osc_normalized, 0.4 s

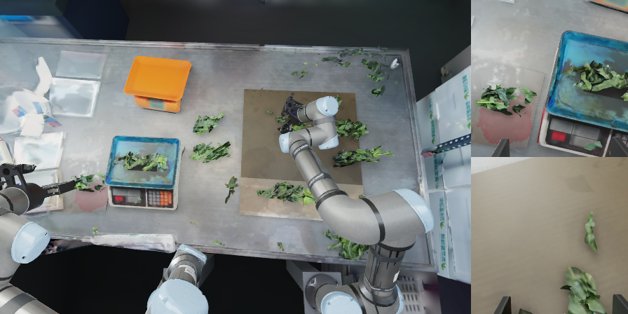R 762 -157 38, 17 44 -88, 93 -36 0, 87. L 399 622 386, 37 6 -93, 17 -98 0, 87. Camera 298 6 1137, 25 6 -97, 1 -100 -5

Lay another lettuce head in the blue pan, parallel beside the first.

[0.000, 0.000, 0.001, 0.000, 0.000, 0.000, -1.00, 0.000, 0.000, 0.000, 0.000, 0.000, 0.000, -1.00]
